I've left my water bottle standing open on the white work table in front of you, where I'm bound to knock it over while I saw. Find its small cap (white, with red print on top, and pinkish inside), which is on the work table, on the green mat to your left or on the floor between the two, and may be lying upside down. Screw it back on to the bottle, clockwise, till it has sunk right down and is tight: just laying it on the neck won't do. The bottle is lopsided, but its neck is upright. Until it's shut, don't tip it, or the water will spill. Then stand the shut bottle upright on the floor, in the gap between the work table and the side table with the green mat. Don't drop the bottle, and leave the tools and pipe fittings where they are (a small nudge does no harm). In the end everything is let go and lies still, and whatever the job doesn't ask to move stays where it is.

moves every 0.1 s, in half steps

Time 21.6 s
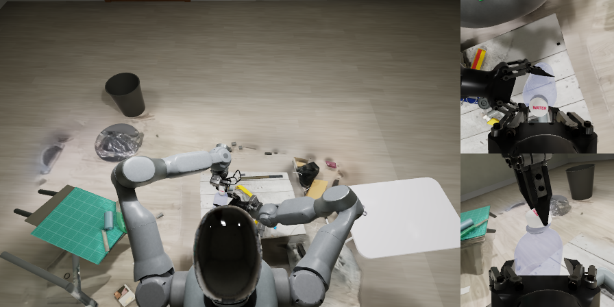C557 R478825393419540543554523581077e601729345 L486804393500600501403500525031e419683352

L500500500500500500490
L500500500500508500490
hold
hold
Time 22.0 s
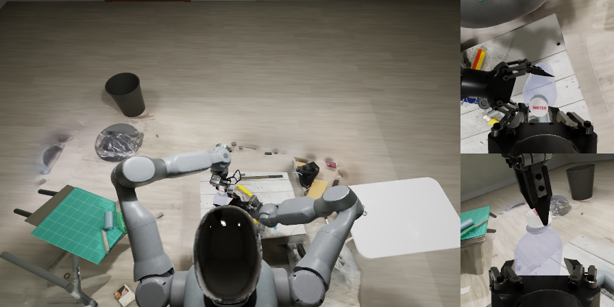C557 R478825393419540543554523581077e601729345 L486804394500600501404500527031e419683352

hold
hold
R500500500500500500521
R500500500500500500521
R500500500500500500518
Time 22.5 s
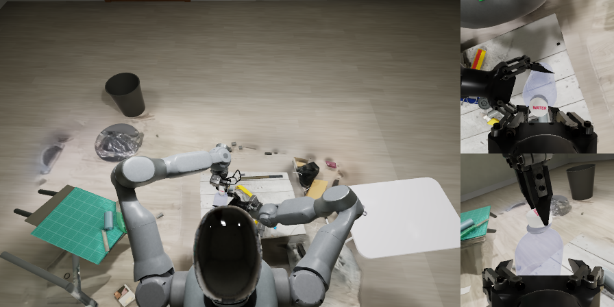C557 R478825393419540542554523581090e601729345 L486804394500600501404500527031e419683352

R502502500500500500507
hold
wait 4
R513494494
R527486486
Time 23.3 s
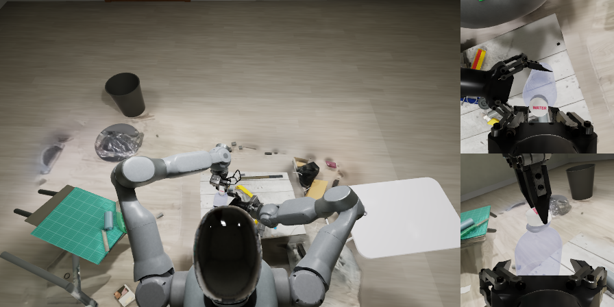C557 R480824392419540542554523581096e603728344 L486804393500600501404500527031e418683351

R544476477 L492474499
R556472471 L484446499
R562470468 L433454501
R563470466 L386476503
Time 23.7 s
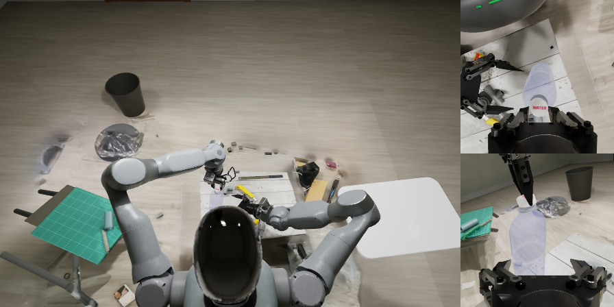C557 R490819386419540542553522581096e612723336 L477797393501600501404501528031e413679347

R556474469 L362498491
R551478474 L368500488
R538482480 L372498491
R527486486 L349494495
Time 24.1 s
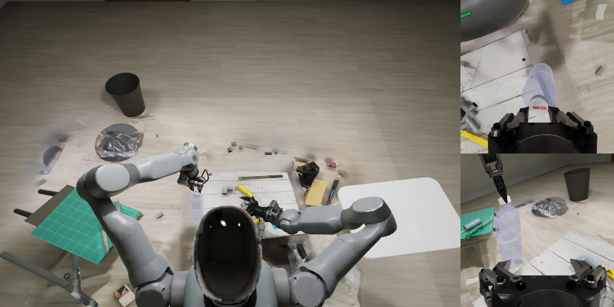C557 R499814382419540543554523581096e619719328 L451799391502600500404502529031e405669336

R512492492 L344512496501496506490
R505498497 L364532491
L404568494
L433598499
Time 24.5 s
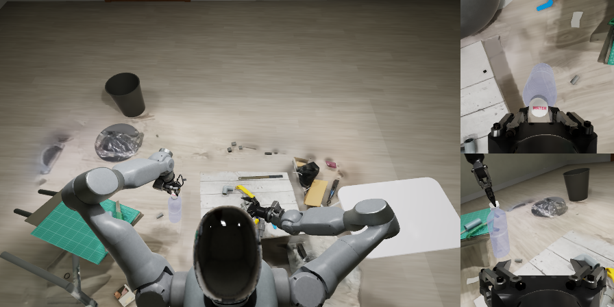C557 R501814381419540543554523581096e621718326 L426809389500600500404500528031e399670332

L472622497e517554558
L488628502e537556569
L495628505
L493630505
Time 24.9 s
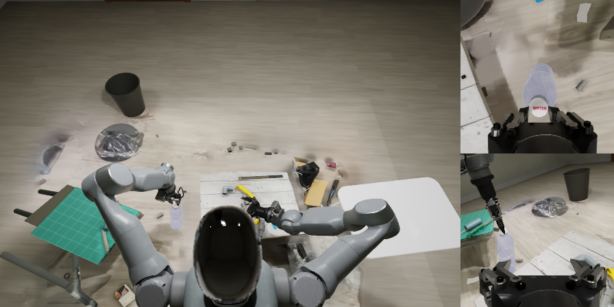C557 R500814381419540543554523581096e621718326 L424836388501600500404501527031e402684344

L499616508
L498602510
L498572514
L498550512
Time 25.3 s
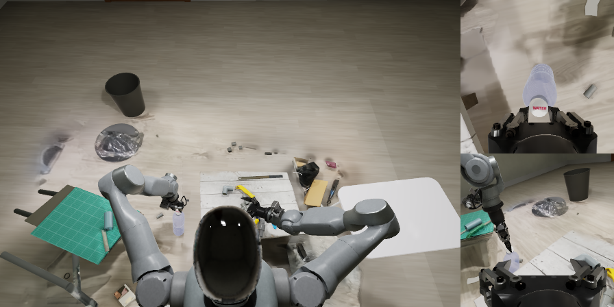C557 R500814381419540542554523581096e621718326 L424856388500600499404501527031e405699352

L500520512
L502502512
L502496512
L500496512
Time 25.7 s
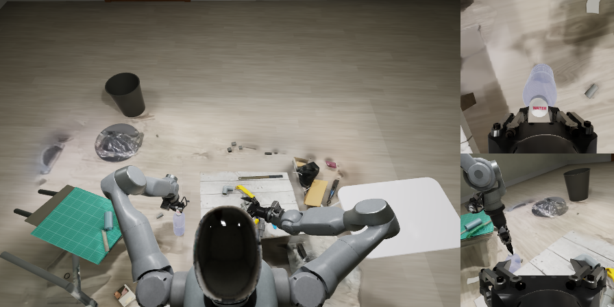C557 R500814381419540542554523581096e621718326 L424858388500600499404500527031e406701353

L500494510
L501494508
L501496508
L501496506
